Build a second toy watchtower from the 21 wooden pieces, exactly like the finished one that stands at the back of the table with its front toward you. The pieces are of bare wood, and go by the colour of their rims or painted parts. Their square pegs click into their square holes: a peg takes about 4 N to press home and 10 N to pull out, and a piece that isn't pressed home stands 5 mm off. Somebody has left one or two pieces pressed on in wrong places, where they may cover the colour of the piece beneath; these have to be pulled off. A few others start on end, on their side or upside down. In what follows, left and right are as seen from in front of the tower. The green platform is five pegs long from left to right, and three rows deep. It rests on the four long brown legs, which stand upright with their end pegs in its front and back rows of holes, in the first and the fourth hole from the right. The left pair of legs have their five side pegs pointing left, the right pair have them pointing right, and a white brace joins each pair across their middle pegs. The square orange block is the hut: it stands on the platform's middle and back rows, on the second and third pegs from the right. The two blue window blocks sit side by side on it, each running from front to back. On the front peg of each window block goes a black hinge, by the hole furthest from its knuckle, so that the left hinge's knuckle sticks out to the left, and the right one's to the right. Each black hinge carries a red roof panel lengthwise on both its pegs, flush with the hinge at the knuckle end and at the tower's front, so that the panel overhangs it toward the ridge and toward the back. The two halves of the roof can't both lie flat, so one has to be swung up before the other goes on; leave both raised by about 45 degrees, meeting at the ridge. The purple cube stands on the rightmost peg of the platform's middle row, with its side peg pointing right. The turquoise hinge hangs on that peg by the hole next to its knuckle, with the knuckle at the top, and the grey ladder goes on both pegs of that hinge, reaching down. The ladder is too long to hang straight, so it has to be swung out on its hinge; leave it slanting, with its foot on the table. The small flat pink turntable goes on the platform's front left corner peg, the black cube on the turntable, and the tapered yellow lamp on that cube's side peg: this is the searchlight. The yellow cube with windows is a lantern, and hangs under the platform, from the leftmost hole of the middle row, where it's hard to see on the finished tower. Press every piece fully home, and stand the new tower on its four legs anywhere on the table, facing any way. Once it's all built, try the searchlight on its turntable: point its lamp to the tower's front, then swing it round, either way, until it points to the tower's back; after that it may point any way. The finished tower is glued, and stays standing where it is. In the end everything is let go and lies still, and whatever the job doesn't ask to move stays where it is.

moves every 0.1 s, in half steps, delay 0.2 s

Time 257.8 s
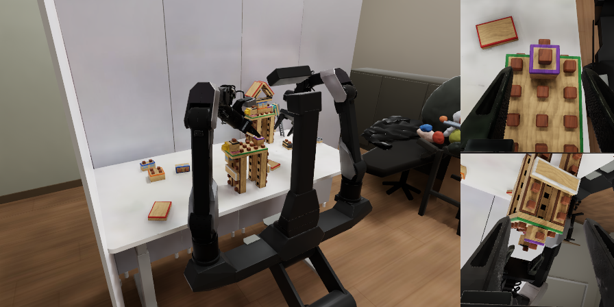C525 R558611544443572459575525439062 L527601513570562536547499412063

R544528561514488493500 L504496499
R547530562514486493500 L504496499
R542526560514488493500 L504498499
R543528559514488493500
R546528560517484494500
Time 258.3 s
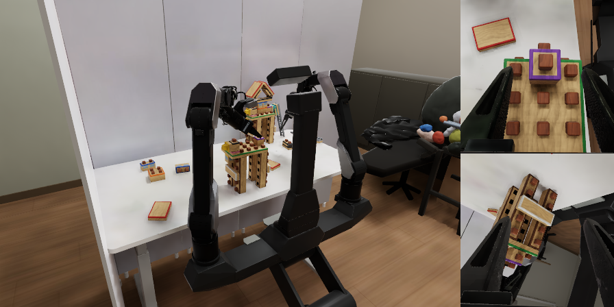C525 R569617558453581464585530456062 L528602514571562535546498411063

R545528557514486493500
R543528559514486493500
R546528560517484494500
R545528557515488495500
R547528556514488493500
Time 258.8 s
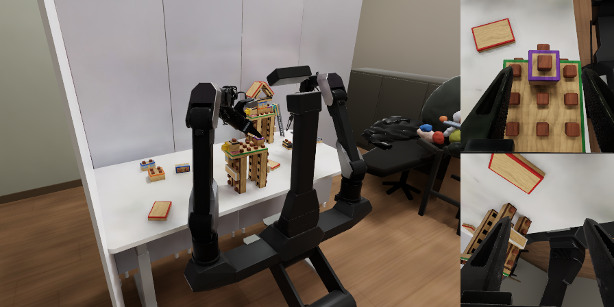C525 R578622571462588472592532475062 L528602514571561535545498411063

R547528558517484494500
R544526555515486495500
R547528556515486495500
R548528560519484494500
R545528557517486494500
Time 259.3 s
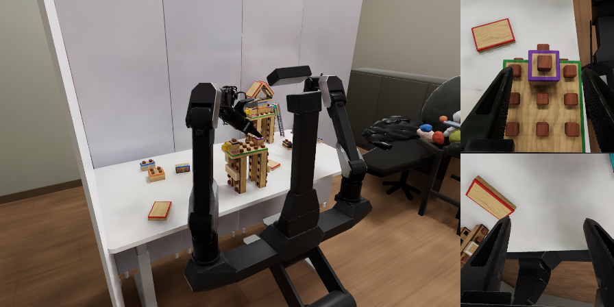C525 R589627584469593481595530494062 L528602514571561535545498411063

R545528557517486494500
R548528560518484496500
R547526556516486497500
R548528555517486494500
R550530559519484494500
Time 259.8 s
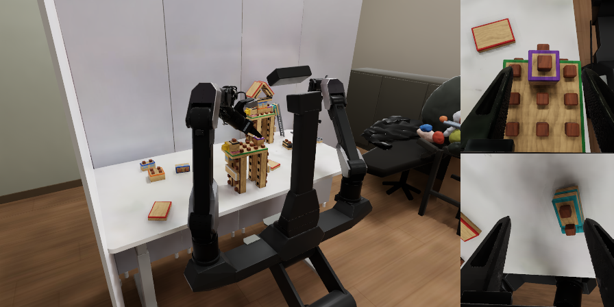C525 R599633597475597492596525514062 L528602514571561535545498411063

R546528554517486494500
R548528553517486494500
R549528557517484494500
R548526553516486497500
R548530555518486496500
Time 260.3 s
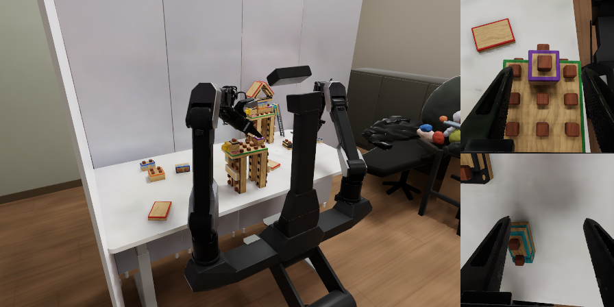C525 R609638610480598505593517533062 L528602514571561535545498411063

R548530553517486494500
R547528550515486495500
R532520531509492497500
R527520524508496497500
R523516524508492497500
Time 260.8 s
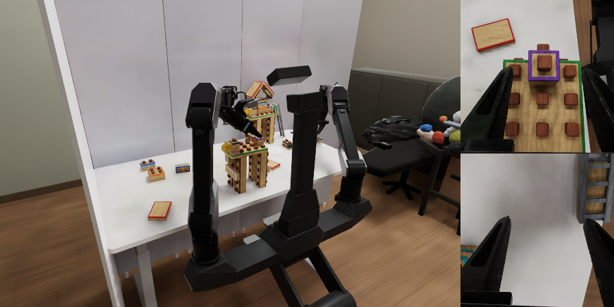C525 R618642623482597517588508547062 L528602514571561535545498411063

R523514524508492497500
R522514522506496498500
R518512517504496499500
R516510516504496499500
R513510513504496499500
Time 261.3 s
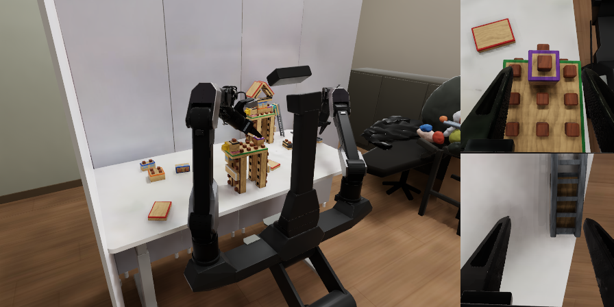C525 R623645628483596523585502553062 L528602514571561535545498411063

R512510511
R513508513504496499500
R512510511
R508508504
R504506501
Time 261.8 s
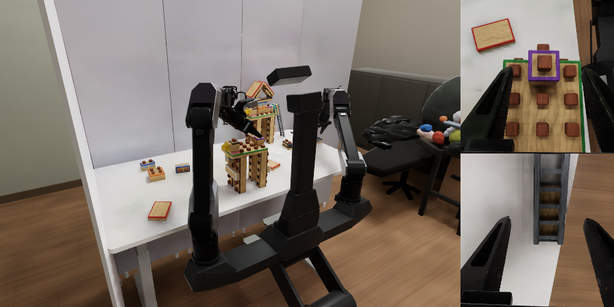C525 R625646631484595526583499556062 L528602514571561535545498411063

R504502501
hold
R504502499
R501502497
hold
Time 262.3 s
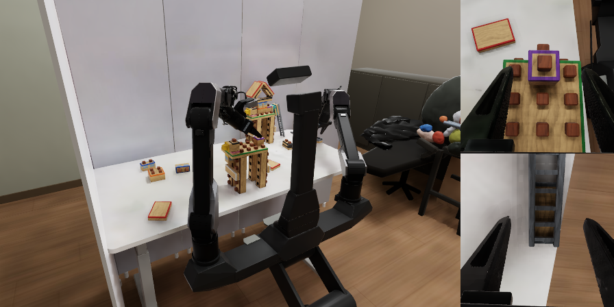C525 R626647632484595526583499556062 L528602514571561535545498411063

hold
hold
L506512504502500499500
L511520509
L510524503501502502500
L507524502
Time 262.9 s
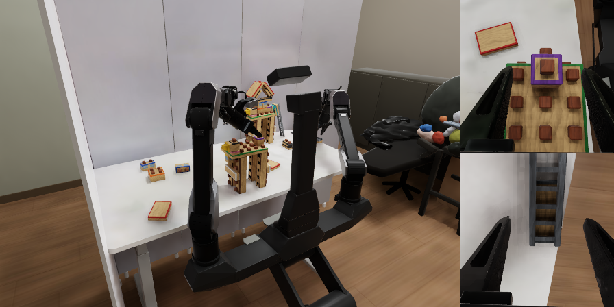C525 R626647631484595525583500556062 L529601515571560536545500411063

L505524502
L507526502
L504522501
L504522501
L504522501
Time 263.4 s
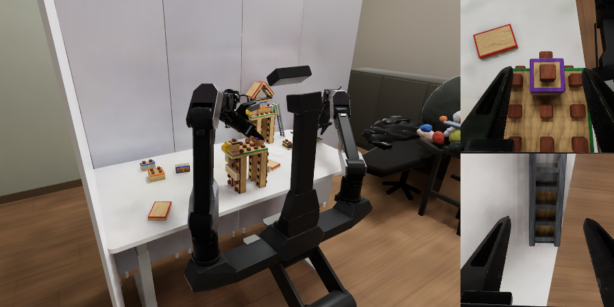C525 R626647631484595525583500556062 L531605515572559536544502410063

L504522501494498502500
L502516499494498502460
L502512499496500501460
L499508498498500501460
L499508498498500501469
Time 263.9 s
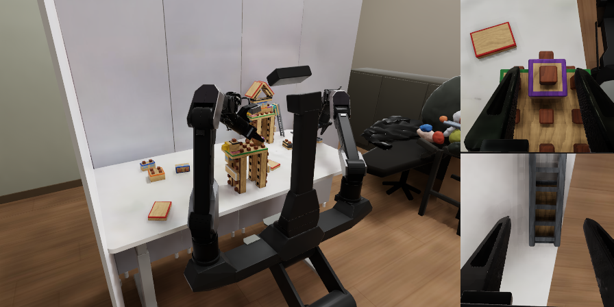C525 R626647631484595525583500556062 L531607516571560536544501410041

L499508498498498501470
L499508498498498501470
L500508500498500501470
L500508500
L500506500
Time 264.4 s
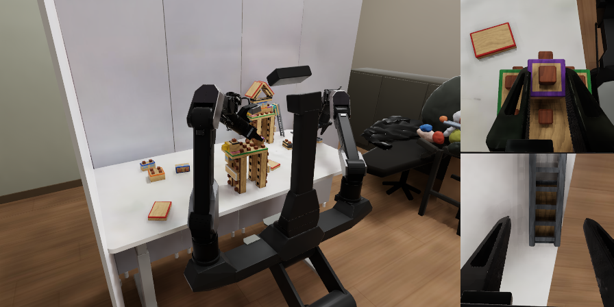C525 R626647631484595525583500556062 L532607516572560536545501411031

L500506500
L500506500
L500506500
L500506500
L500504500
L500506500
R499514498 L500506500
R497528499 L500504500
R494534496 L500506500
R496528499 L500506500
R496522501 L500504500
R496520501 L500504500
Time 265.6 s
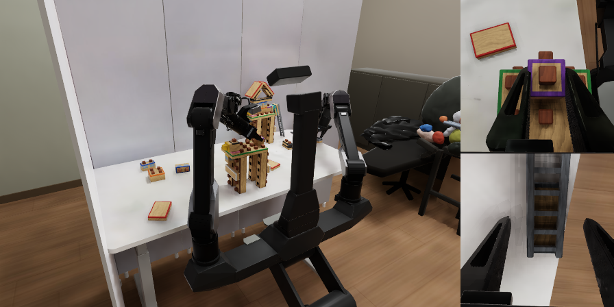C525 R626653631484595525583500556062 L532607516572560536545501411031

R496512499498500501460 L500504500
R495504498498500501460 L500504500
R496500499500500500460 L500504500
R496500499500500500468 L500506500
R496500499498500501469 L500506500
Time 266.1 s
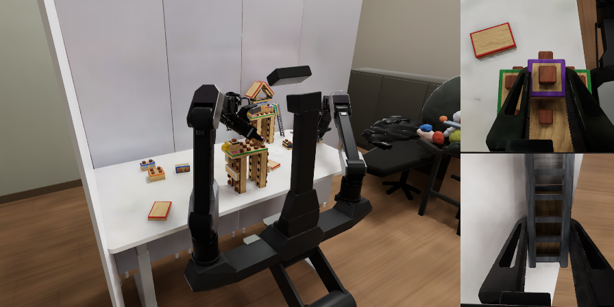C525 R626655632484595526583499556031 L532607516572560536545501411031

R497502499498500501469 L500504500
R493478486502502499490 L500504500
R489454468 L500504500
R479444446503502501490 L500504500
R476442441509502501490 L500506500
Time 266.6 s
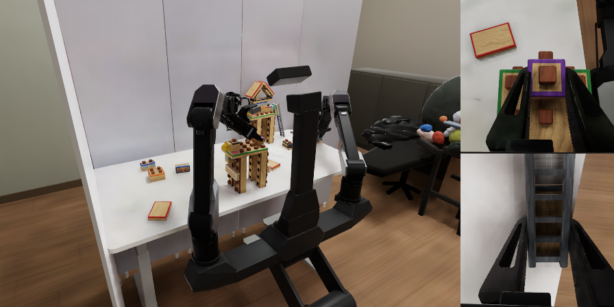C525 R625655630483596525584501555031 L532607516572560536545501411031

R479452446507502502490 L500504500
R479454444509502501490 L500504500
R480460441509502501490 L500504500
R477464432507502502490 L500504500
R475462434509504501490 L500504500
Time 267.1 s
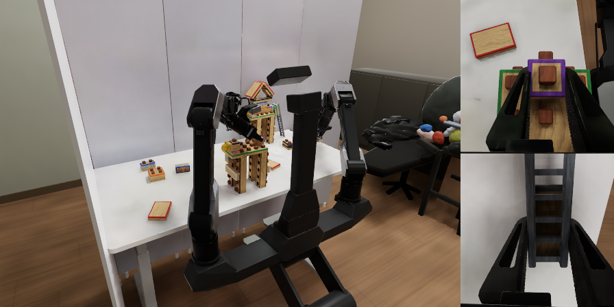C525 R620648617482595527585501553031 L532607516572560536545501411031

R475462434509502501490 L500504500
R477466438509502501490 L500504500
R485472461507500502490 L500506500
R487474468507500502490 L500504500
R488480472506502500490 L500504500
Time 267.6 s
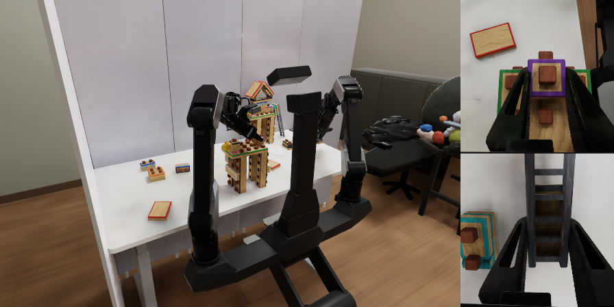C525 R615644601482594530587501550031 L532607516572560536545501411031

R487484468 L500504500
R489482474 L500504500
R491484480504500501490 L500504500
R493486486 L500504500
R495488487 L500504500
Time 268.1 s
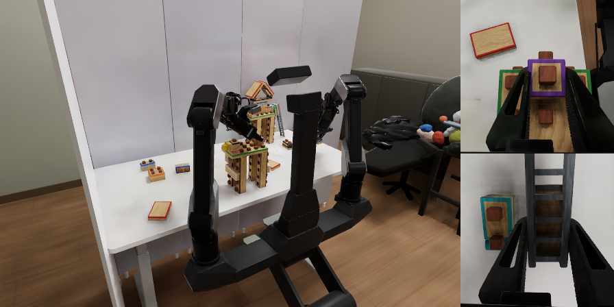C525 R613641594482593532587500549031 L532607516572560536545501411031

R496490489 L500504500
R495492487504502501490 L500506500
R494492489 L500504500
R496492493 L500504500
R498492501 L500504500
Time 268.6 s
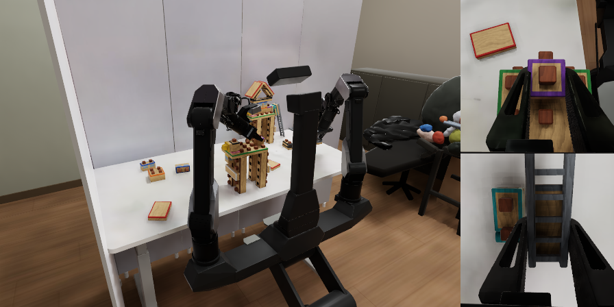C525 R612640591481592533588500548031 L532607516572560536545501411031

R501494502 L500504500
R501496502 L500504500
R501496502 L500504500
R501496502 L500504500
R501496502 L500506500
L500504500
L500504500
L500506500
R487506492 L498504501
R475510483 L500506500
R473510482498498501490 L500504500
R475508483 L500504500
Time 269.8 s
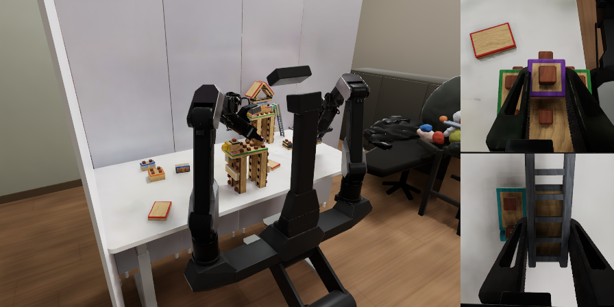C525 R610640590482592535588499547031 L532607516572560536545501411031

R479508488 L500504500
R480508486497498499490 L498504501
R483508489 L500506500
R483506489 L500504500
R489506491 L500504500
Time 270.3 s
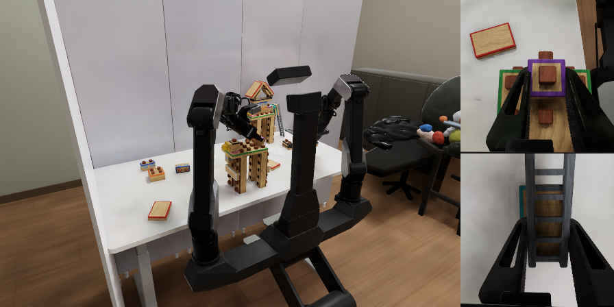C525 R605642587482592534588500548031 L532607516572560536545501411031

R494508496 L500504500
R497512499 L498504501
R499514498 L500504500
R499510498 L500506500
R499508498 L500504500
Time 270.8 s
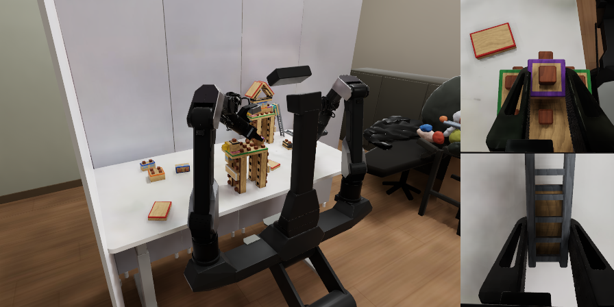C525 R604643586482592534588500548031 L532607516572560536545501411031

R499506498 L498504501
R499506498 L498506501
R499504498 L500504500
R499504498 L500504500
R500504500 L500504500
L500504500
L500504500
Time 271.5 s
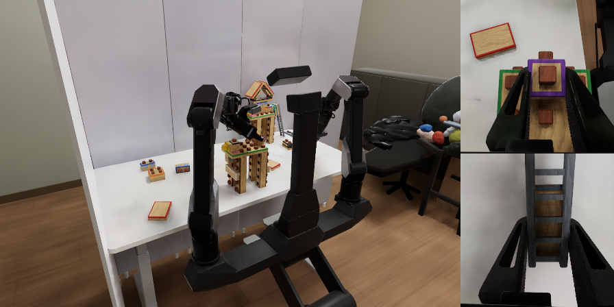C525 R603644585482592534588500548031 L532607516572560536545501411031

L498504501
L498506501
L500504500
L500504500
R500504500 L498504501
R499510498 L498506501
R501514497 L498504501
R501512497 L500504500
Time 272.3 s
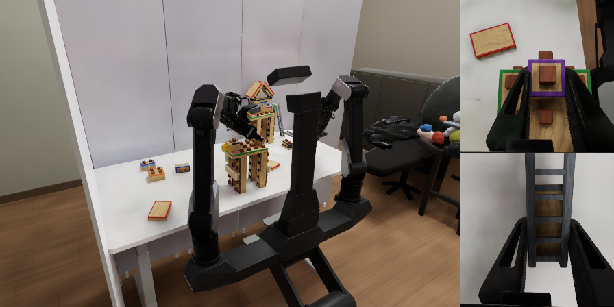C525 R603644586482592534588500548031 L532607516572560536545501411031

R501508497 L500504500
R501508496 L498504501
R501508496 L500504500
R501508496 L498506501
R501506496 L498506501
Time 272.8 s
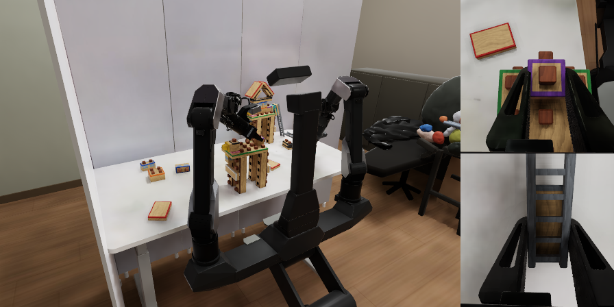C525 R603645586481592535588499548031 L532607516572560536545501410031

R501506496 L498504501
R501506496 L500504500
R501506496 L500504500
R502502493 L498506501
R500496487 L500504500
R497498492 L500504500
R493498498 L498504501
R498498505 L498504501
R501498508 L500506500
R506498504 L500504500
R510498499 L498504501
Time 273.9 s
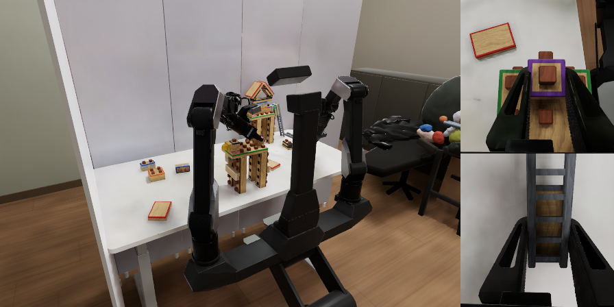C525 R603645586482592534588499548031 L532607516572560536545501410031

R506496494501500502490 L498504501
R503496490 L500504500
R502502493 L500504500
R499508498 L498504501
R500506500 L498504501
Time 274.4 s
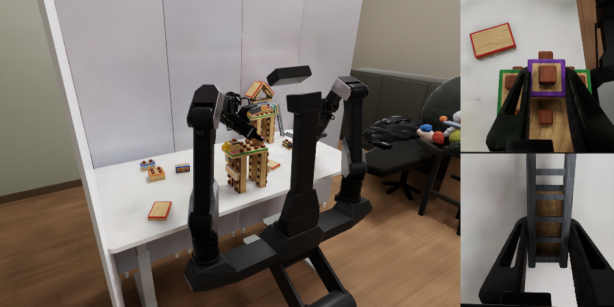C525 R603645586481592534587500549031 L532607516572560536545501410031

R501506497 L498504501
R502506495 L500504500
R502506495 L500506500
R502506495 L498504501
R502506495 L498504501
R502506495 L498506501
R502506495 L500504500
R502498495 L500504500
R502490495 L498506501
R503484497500502500490 L498504501
R503480501 L500504500
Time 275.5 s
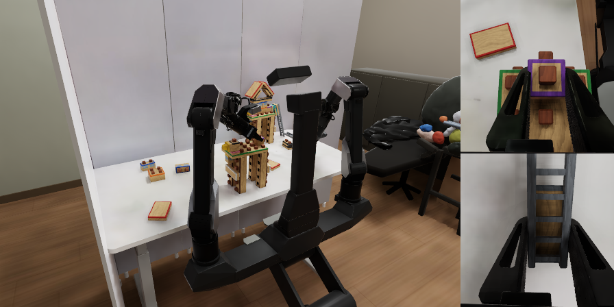C525 R603645586481592535587500549031 L532607516572560536545501410031

R501488504 L500504500
R501496504 L498506501
R501498504 L498506501
R501496504 L498504501
R501492504 L499504498
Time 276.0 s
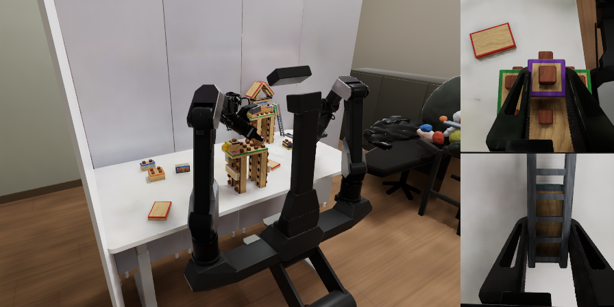C525 R603645585481592534588500548031 L532607516572560536545501410031

R501490504 L500504500
R501490504 L498504501
R501492504 L498504501
R501494504 L498504501
R499494503 L498504501
R499496503 L498504501
L500506500
L500504500
L497506499
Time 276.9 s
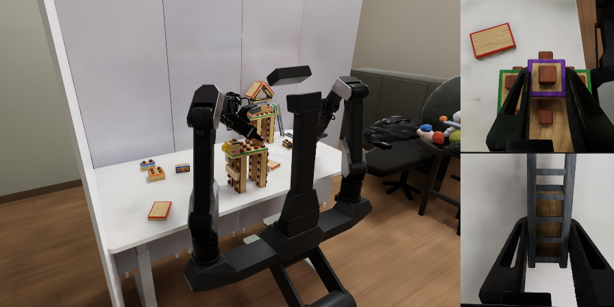C525 R603645585481592534588500548031 L532607516572560536545501410031

R501496502 L497504499
R500496500503500501490 L498504501
R500502500 L500504500
R499510498 L500504500
R501514497 L497504499
R501514496 L498504501
R501510496 L498504501
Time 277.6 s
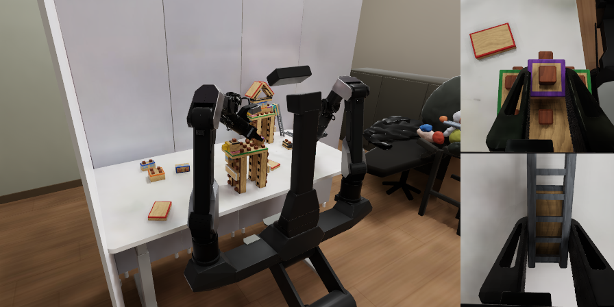C525 R603645586481591537588499548031 L532607516572560536545501410031

R501508496 L500504500
R501508496 L499504498
R501508496 L497504499
R501508496 L498504501
R501508496 L498504501
R501508496 L499504498
R501506496 L499504498
R502502493 L498504501
R502496489 L498504501
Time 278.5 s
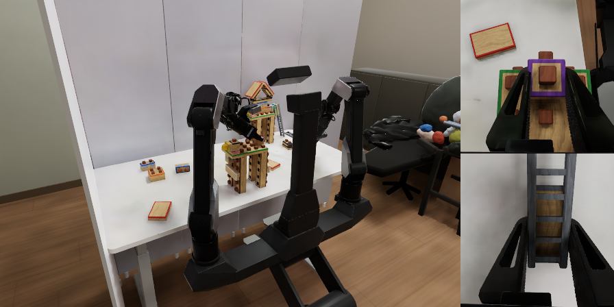C525 R603645586480591537588499548031 L532607516572560536545501410031

R497498492 L498504501
R494498500 L499504498
R495496510 L499504498
R498496513 L498504501
R503494508 L498504501
R507494502 L498504501
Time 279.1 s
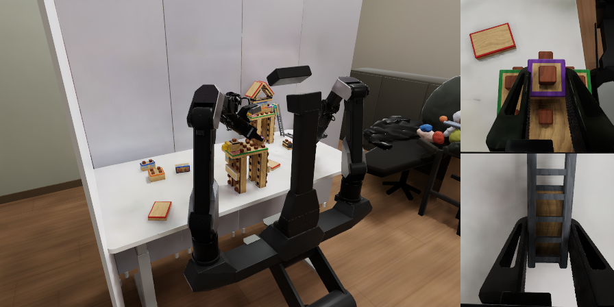C525 R603646585481592535588500548031 L532607516572560536545501410031

R506492498 L499504498
R501492496 L499504498
R497496499 L498504501
R495502504 L498504501
R496500506 L498504501
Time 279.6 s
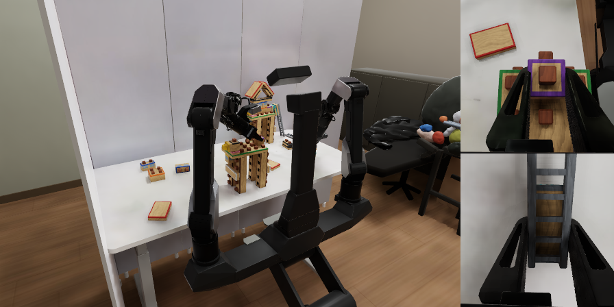C525 R604646585481592535588500548031 L532607516572560536544501410031

R498498505 L497504499
R498496505 L497504499
R498496505 L500504500
R497496503 L499504498
R497496503 L498504501
R497496503 L498504501
L497504499
L497504499
R501506496497500499490 L498504501
R504514488493500498490 L499504498
R505520484490500497490 L499504498
R505524484490500497490 L497504499
R507530477489500498490 L498504501
R508532474486500496490 L498504501
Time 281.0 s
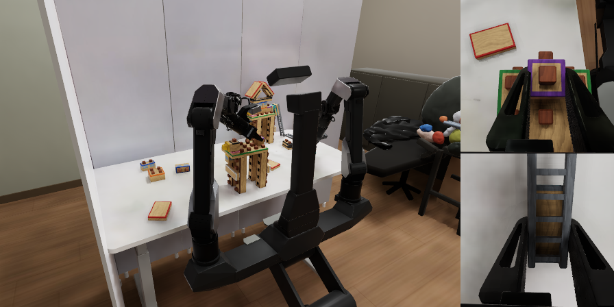C525 R603647585481592535588500548031 L532607516572560536544501410031

R509534470484500495490 L498504501
R509532470484502495490 L497504499
R509532470484502495490 L499504498
R511536464482500496490 L500504500
R512540460479500494490 L498504501
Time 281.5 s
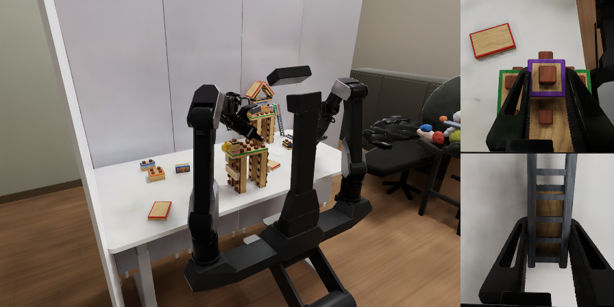C525 R603648584481592535588500548031 L532607516572560536544501410031

R512540460479502494490 L497504499
R512540460479502494490 L497504499
R512540460479500494490 L500504500
R512540460479500494490 L497504499
R512540460479500494490 L497504499
R512540460479502494490 L498504501
R512540460479502494490 L500504500
R512540460479500494490 L499504498
R512540460479500494490 L497504499
R512540460479502494490 L498504501
R512540460479502494490 L498504501
R506518481490500497490 L497504499
R499496503502500499490 L497504499
R500498500500500500514 L499504498
R500502500498500501513 L500504500
R501502497498500501511 L498504501
R503502497 L497504499
L497504499
L498504501
L498504501
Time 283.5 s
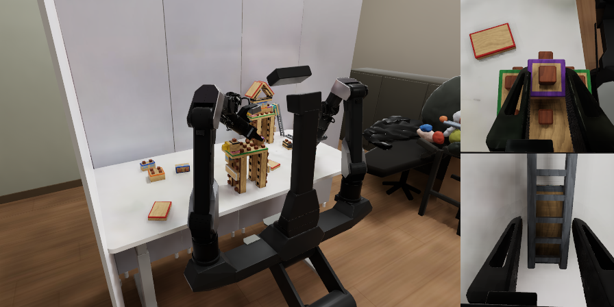C525 R603648584481592535588500548042 L532607516572560536544500410031

R507500485 L499504498
R516500471 L499504498
R516496473 L498504501
R513492487 L498504501
R505492496504500501460 L497504499
R504496499503500501460 L497504499
R503496501502500499469 L498504501
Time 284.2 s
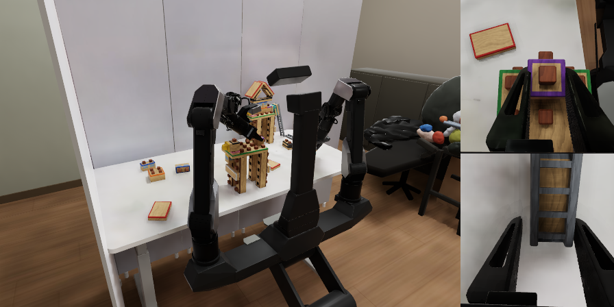C525 R605649580481593533588500548037 L532607516572560536544500410031

R501496504502500499469 L500504500
R501498502502500499469 L499504498
R502510493496500499490 L497504499
R504522482490500497490 L498504501
R505526477488500496490 L498504501
R505530473485500494490 L497504499
R506528475486500496490 L497504499
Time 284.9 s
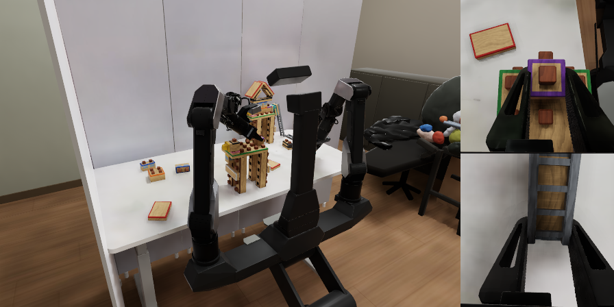C525 R606649579481592533588501548031 L532607516572560536544500410031

R507528477486500496490 L500504500
R509530471496502501490 L500504500
R509532465505502509490 L497504499
R510534463510502511490 L497504499
R511538458510502511490 L498504501
R512540456510502511490 L498504501
R512542456508504512490 L498504501
